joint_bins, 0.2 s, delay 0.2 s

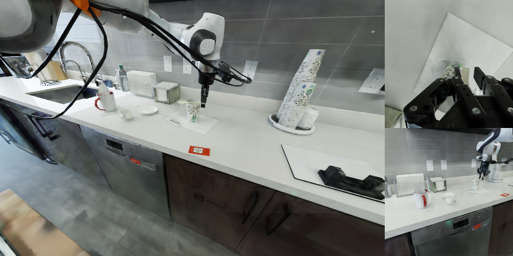R joints -25 45 6 -59 5 114 -130, 755 -267 123, 18 8 -98, -94 -27 -19, 30. Camera 162 -456 359, 78 32 -53, 40 -91 4

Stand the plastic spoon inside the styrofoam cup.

128 128 127 127 129 129 127 87
